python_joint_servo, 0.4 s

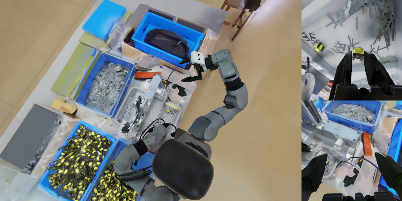R joints 38 -67 -83 -4 43 43 86, 173 -341 263, 68 43 -59, 52 -85 -3, 82. L joints -98 14 -94 -21 22 11 -71, 148 -91 59, 12 -20 -97, 36 92 -15, 19. Camera 146 -6 853, 13 -23 -96, -86 -50 0
right.servo_j([0.657, -1.175, -1.441, -0.077, 0.759, 0.752, 1.500])
right.gripper.move(0.082)
left.servo_j([-1.704, 0.237, -1.644, -0.361, 0.392, 0.194, -1.234])
left.gripper.move(0.019)

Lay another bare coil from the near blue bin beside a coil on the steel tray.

left.servo_j([-1.694, 0.079, -1.686, -0.230, 0.434, 0.239, -1.224])
left.gripper.move(0.012)
